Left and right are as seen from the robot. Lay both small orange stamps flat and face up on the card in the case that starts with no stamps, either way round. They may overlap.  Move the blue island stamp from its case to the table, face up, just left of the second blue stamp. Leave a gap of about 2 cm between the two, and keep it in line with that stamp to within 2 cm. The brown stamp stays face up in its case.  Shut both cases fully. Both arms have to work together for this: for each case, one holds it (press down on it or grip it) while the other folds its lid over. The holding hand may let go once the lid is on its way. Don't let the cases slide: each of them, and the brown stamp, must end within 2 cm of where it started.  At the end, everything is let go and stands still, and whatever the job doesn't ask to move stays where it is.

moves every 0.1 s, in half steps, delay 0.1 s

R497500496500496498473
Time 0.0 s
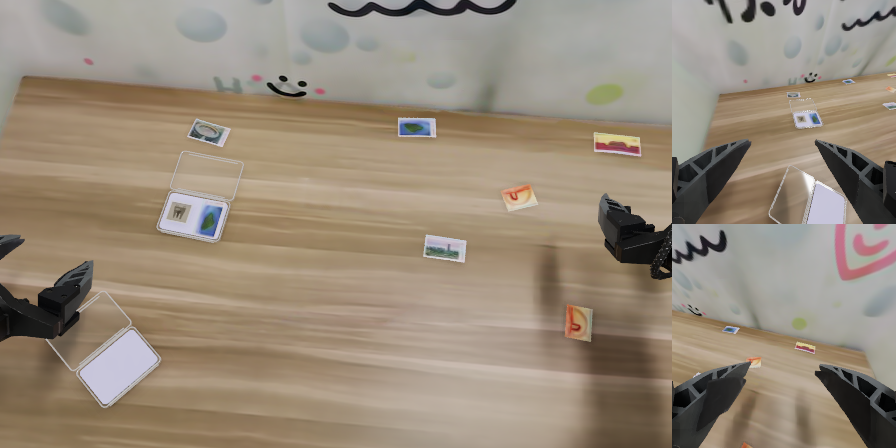C565 R578664333488558581599497517079e555660218 L424668318528560575594500465079e421652195

R497500494498490498473
R494500487496480497485
R495502480493474495500
R497504476493470491500e554484495
R497502474491466491500e562478494
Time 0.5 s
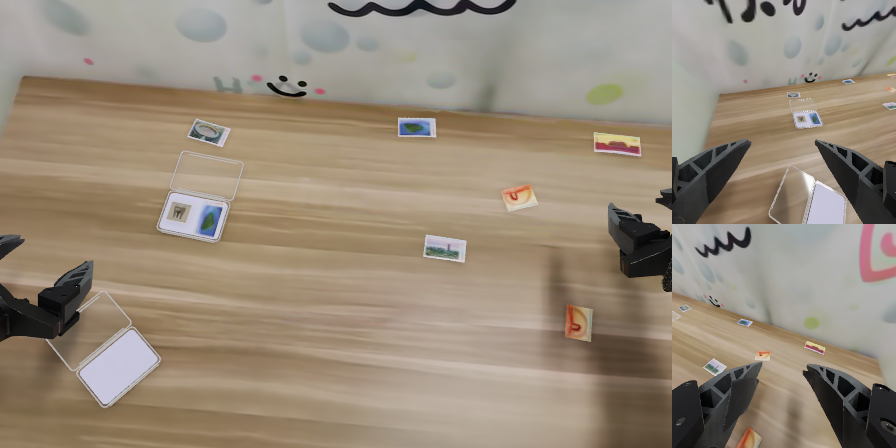C565 R575664328472562573592495539052e565656217 L424668318528560575594500465079e421652195

R497502474491464491500
R497502474491464491500
R495502474491466493500
R495500476493464491500e577452490
R493502475493464491500e581444489
